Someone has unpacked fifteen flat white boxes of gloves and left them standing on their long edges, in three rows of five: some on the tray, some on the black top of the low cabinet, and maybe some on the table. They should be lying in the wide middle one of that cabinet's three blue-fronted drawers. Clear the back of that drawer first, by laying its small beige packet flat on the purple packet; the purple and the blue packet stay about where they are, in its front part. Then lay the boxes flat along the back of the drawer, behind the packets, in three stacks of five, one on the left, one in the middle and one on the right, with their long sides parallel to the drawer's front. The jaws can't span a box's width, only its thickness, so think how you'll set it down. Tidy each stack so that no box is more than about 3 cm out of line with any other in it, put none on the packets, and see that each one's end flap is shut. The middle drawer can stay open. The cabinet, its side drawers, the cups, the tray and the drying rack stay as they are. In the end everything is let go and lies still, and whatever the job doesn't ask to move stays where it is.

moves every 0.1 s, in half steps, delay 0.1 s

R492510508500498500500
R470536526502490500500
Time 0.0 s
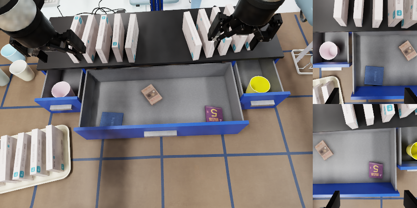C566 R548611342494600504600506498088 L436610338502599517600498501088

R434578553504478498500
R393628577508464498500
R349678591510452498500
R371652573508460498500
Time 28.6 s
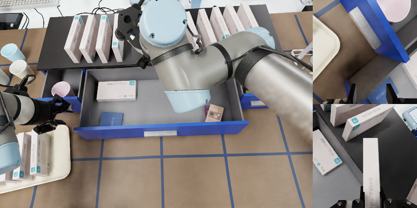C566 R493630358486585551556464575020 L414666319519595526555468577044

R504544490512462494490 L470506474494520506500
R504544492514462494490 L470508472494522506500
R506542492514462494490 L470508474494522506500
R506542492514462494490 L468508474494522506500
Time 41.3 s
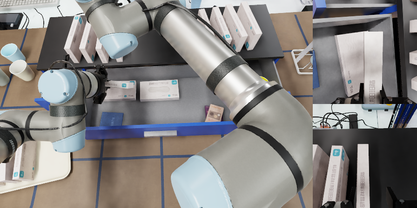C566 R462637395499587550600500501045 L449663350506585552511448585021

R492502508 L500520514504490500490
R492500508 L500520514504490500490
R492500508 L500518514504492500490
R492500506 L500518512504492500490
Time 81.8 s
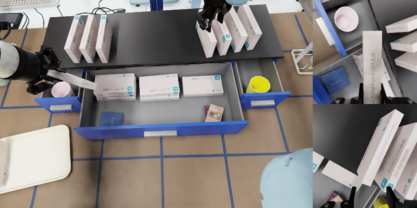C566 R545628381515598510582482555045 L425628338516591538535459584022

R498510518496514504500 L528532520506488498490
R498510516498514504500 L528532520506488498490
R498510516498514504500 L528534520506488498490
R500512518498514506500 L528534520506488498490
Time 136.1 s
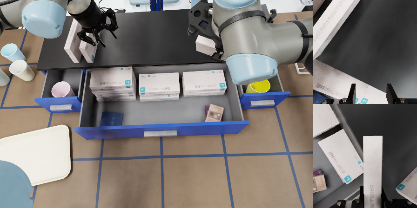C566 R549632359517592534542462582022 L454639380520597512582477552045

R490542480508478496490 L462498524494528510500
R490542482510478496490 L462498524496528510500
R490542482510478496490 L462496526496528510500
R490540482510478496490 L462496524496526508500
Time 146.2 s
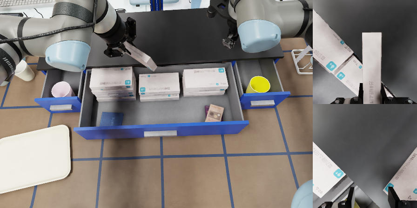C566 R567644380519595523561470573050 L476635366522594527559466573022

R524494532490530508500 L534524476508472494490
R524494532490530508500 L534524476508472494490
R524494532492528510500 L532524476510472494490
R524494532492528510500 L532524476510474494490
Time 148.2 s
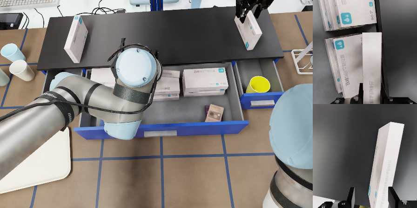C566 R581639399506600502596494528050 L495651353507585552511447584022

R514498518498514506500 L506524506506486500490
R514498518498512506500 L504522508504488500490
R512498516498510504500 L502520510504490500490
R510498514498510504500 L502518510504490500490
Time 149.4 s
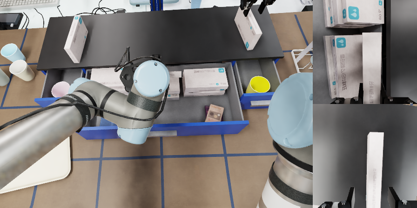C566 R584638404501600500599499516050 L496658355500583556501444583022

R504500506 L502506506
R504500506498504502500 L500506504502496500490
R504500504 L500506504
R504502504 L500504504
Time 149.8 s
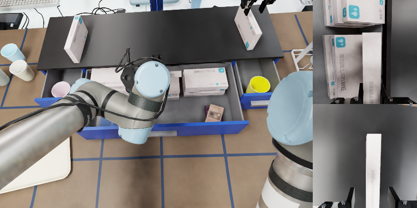C566 R585638404500600500599500515050 L496658356500582557499443582022

R504502504 L500504504
R504502504 L500504506
R504500506 L500504506
R504500506 L500504506
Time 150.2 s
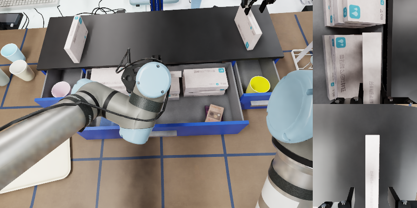C566 R585638405500600500599500514050 L496659356499582557499443582022

R504500506 L500506506
R502500504 L500504506
L500502504
hold
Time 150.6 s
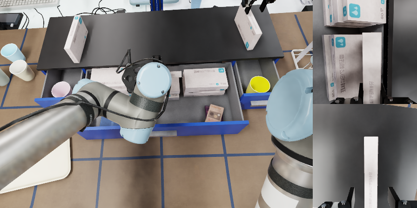C566 R586637405500600500599500514050 L497660356499582557499443582022

hold
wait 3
R500512500 L498508508
R500524500 L498518516
R500536500 L498528522
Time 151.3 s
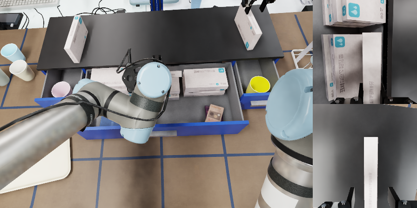C566 R586638406500600499599500514050 L497660357499582557499443582022

R500544500 L498534524
R500546500 L500538526
R500544500 L500540526
R500544500 L500530520
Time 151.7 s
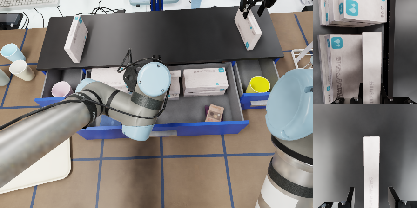C566 R586643406500600499599500514050 L496664360499582557499443582022

R500544498 L500522514
R500530498502500500460 L500512508500500500533
R500518498502500500460 L500506504500500500533
R500504500502500500460 L500504500500500500533
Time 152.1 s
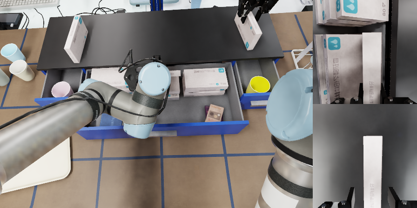C566 R586649406500600499599500514050 L496667362499582557499443582022

L500502500500500500533
R500488500502500500471 L500514496500500500525
R500484500502500500485 L500524492500500500509
R500478500502500500489 L500536490
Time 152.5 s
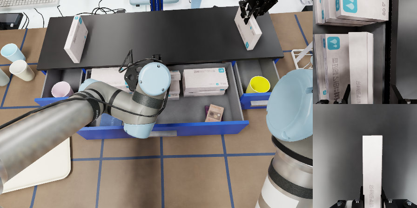C566 R586649406500600499599500514021 L496667362499582557499443582055

R500474500500500500490 L500544488
R500472500500500500490 L500548486
R500472500 L502550486
R500480500 L502538488
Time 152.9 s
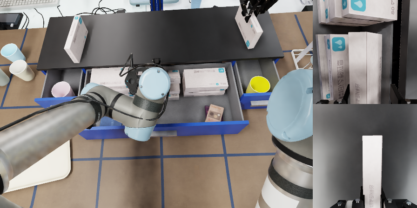C566 R586647406500600499599500514020 L496672361499582558499442582055

R500476500 L502526478
R500470500 L502514468
R500460500 L502508458
R500466500 L502502464
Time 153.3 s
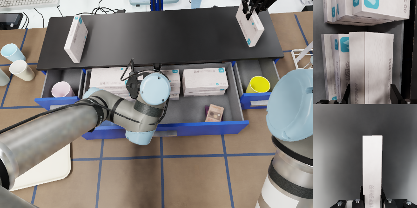C566 R586644406500600499599500514020 L496676359499582557499443582055

R500470500 L502498474
R500476500 L502498484
R474458468502484494490 L502470472
R447438436504468486490 L502442456
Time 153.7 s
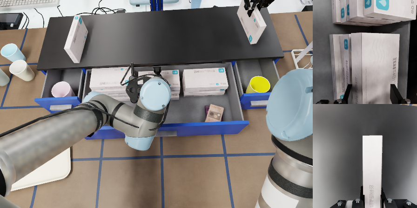C566 R586640406500600499599500514020 L496676356499582557499443582055

R421416407506454480490 L466418478494516500500
R405400387508444476490 L432404509488532500500
R423420407508456482490 L434424521488532500495
R419418403508452482490 L410422543484540502495
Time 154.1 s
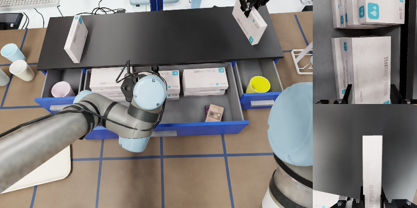C566 R578632396506600501595494530020 L493668353502583556503444583055

R417416399510450482490 L397418557482546502495
R407406389512444480490 L379406571480554504490
R425424411510456484490 L401424557486544502500
R421420405512454482490 L393418561484548504500
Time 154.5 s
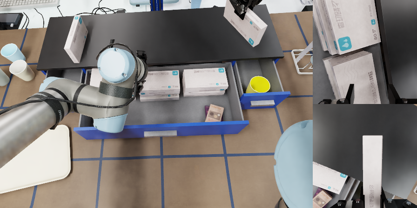C566 R568622385513599507586485548020 L482658360510587548519451585050

R417416399514452482490 L389414565484550504500
R407406387516446482490 L375406573482556506504
R425424409514456486490 L401424559486544506505
R445456432512460488490 L418444547486542506505
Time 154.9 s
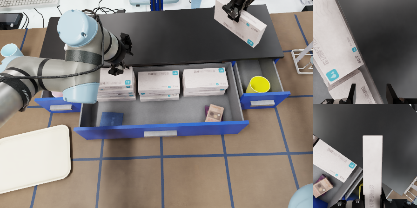C566 R558612373518597515574477563020 L469649368517590539538457582045

R466488458512466490490 L438464535488542506505
R480514476510468490490 L448480528486544508500
R486528484512468492490 L454488524486546508500
R490536488512468492490 L456492524486546510500
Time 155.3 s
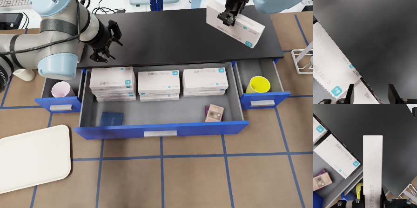C566 R553610367519596522562471573020 L460643372521593530553463576050

R490538490512468492490 L456494524486548510500
R492540490512468492490 L456494524488548512500
R492540490512468492490 L456494524488548512500
R492540490512468494490 L456494524488548512500
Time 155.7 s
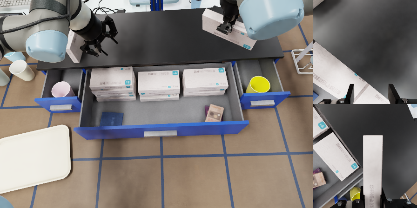C566 R552614365519594529551465579020 L455642375522595521569470566050

R492540490512468494490 L456494524488548514500
R492540490514468494490 L456496524490548514500
R492540490514470494490 L456496524490548514500
R492540490514470494490 L456496524492548516500
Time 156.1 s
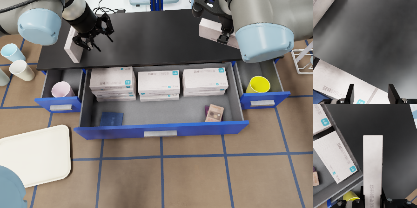C566 R551620364517592536539460583020 L450642378520597512582477552050

R490540490514468496490 L454496524492548516500
R490540490514468496490 L454494524492548516500
R490540492514468496490 L454494524494548516500
R492540492514468496490 L454494524494548516500
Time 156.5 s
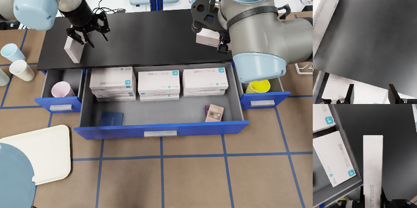C566 R550625364514589543527455585020 L445641381515599506592484535050

R492540492514468496490 L454494524496548516500
R492540490514468498490 L454496524496548518500
R492540490514468498490 L454496524496548518500
R492540490512474498490 L456496524498540514500
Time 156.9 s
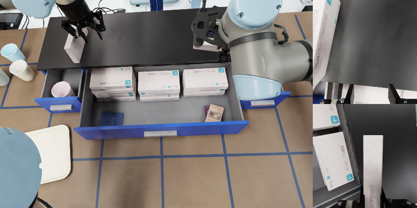C566 R548630363509587549515450585020 L439640384509600502598491516050

R492540490510478498490 L456496524498530512500
R492542490508482500490 L456494526498522508500
R492542490508484500490 L454494526500516506500
R492542490508486500490 L454494526500514506500
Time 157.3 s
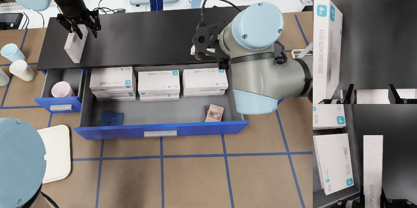C566 R547635362504585553506447584020 L434640387503600500600497501050

R492542490506486500490 L454494526500514504500
R492542490506486500490 L456496526500514504500
R492542490506488500490 L456496524500512504500
R494532492504490500490 L466498518500510504500
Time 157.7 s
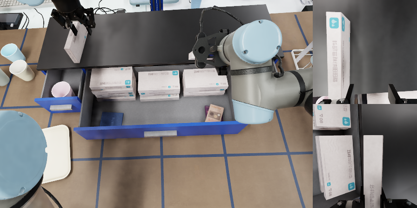C566 R547640361501583556501444583020 L429639390501600500600499496050

R496530492504494500490 L468498518500506502500
R496528494 L470498516
R496528494 L470496516
R496528494 L472496516
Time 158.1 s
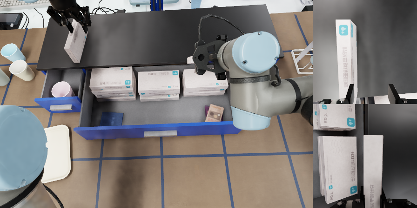C566 R546644360499582557499443582020 L425639392500600500600500492050

R496526494 L472496516
R494524494 L474498514
R496522494 L476498514
R496520494 L478498512
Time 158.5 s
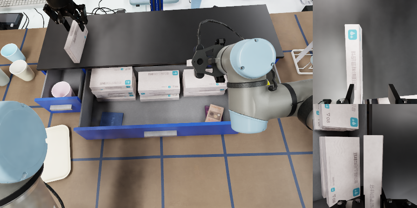C566 R545648359499582557499443582020 L422638394500600500600500492050

R496518494 L480498512
R496516494 L482498510
R496516496 L484500508
R498514496 L486500508
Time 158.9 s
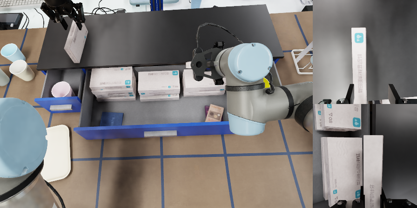C566 R545650359499582557499443582020 L420638396500600500600500492050

R498512496 L486500508
R498510496 L488500506
R498510496 L488500506
R498508496 L490500506
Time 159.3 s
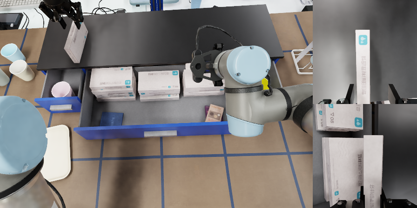C566 R545652359499582557499443582020 L418638397500600500600500492050

R498508496 L490500504
R498508496 L490500504
R498508498 L490500504
R498508498 L490500504
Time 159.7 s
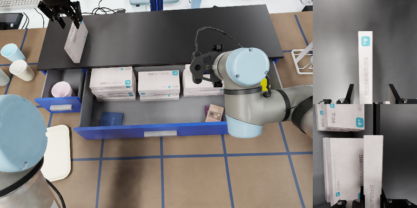C566 R545653358499582557499443582020 L417638397500600500600500492050

R498506498 L492500504
R498506498 L492500504
R498506496 L492500504
R498506496 L492500504
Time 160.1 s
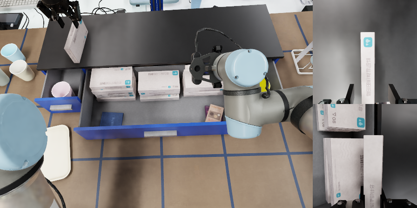C566 R545654358499582557499443582020 L417637398500600500600500492050

R498506496 L492500504
R498504498 L492500504
R498504498 L494500502
L496500502
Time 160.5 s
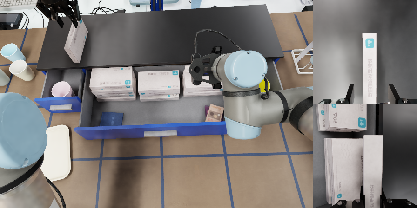C566 R544654358499582557499443582020 L416637398500600500600500492050

hold
hold
hold
hold
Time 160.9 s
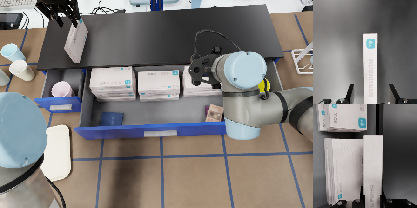C566 R544655358499582557499443582020 L416637398500600500600500492050

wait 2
R502508506 L500512500
R502518514 L500524500
R502528520 L502536500
R502534526 L502544500
R502536528 L502548500
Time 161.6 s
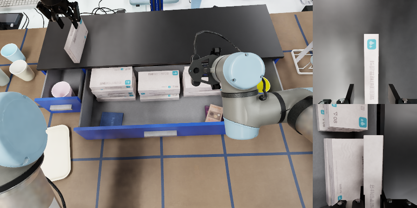C566 R544657359499582557499443582020 L415640398500600500600500492050

R500536530 L502548498
R500528522 L502548498
R500520516 L502548498
R500510510500500500535 L502534498500500500460
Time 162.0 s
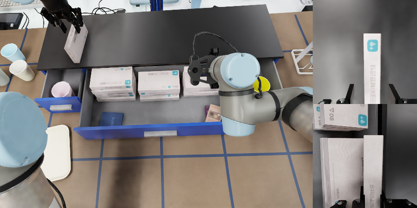C566 R544661362499582557499443582020 L415645398500600500600500492050

R500504506500500500535 L502520500500500500460
R502502504500500500535 L502508500500500500460
R502500502500500500535
R502512500500500500528 L502500500500500500472
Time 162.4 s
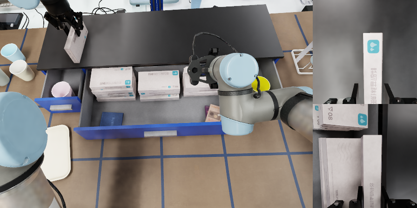C566 R544662362499582557499443582035 L415648398500600500600500492030

R500524500500500500513 L502498498500500500488
R500536498 L502498498500500502490
R500544496 L502496498500500502491
R500548496 L502488498500500502491
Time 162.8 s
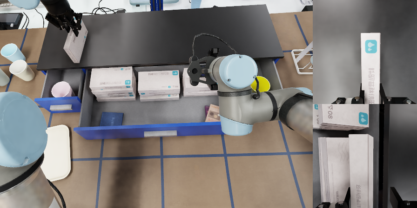C566 R544664363499582557499443582055 L416648398500600500600500492019

R500548494 L502478498
R500538484 L502470500
R500526472 L504464500
R500514462 L502462500
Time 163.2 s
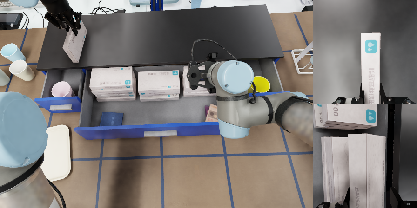C566 R544669362499582557499443582055 L415647398500600500600500492019

R500506454 L504460500
R500500462 L504468500
R500498472 L504468500
R500498484 L504466500
